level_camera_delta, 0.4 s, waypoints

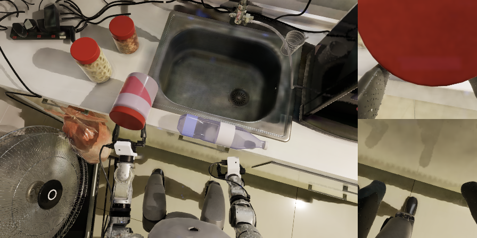R 230 1052 94, 5 81 58, 100 -6 0, 78. L -166 748 207, 7 -5 100, 100 -1 -7, 78. Camera 786, 0 96 29, 100 0 0

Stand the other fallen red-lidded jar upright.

R500500500 L525490510487478502500
